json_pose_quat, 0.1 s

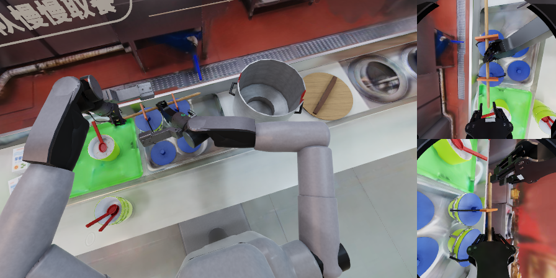R 604 67 167, 79 37 -48, 51 3 86, 9. L 592 205 198, 28 1 -96, -96 -5 -28, 30. Camera 187 4 845, 32 -11 -94, -31 -95 0
{"right": {"position": [0.604, 0.067, 0.167], "rotation": [0.230, 0.530, 0.679, 0.453], "gripper": 0.009}, "left": {"position": [0.592, 0.205, 0.198], "rotation": [0.099, -0.718, 0.682, -0.099], "gripper": 0.030}}

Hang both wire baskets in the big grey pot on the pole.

{"right": {"position": [0.606, 0.067, 0.174], "rotation": [0.233, 0.528, 0.675, 0.459], "gripper": 0.000}, "left": {"rotation": [0.100, -0.718, 0.681, -0.101]}}
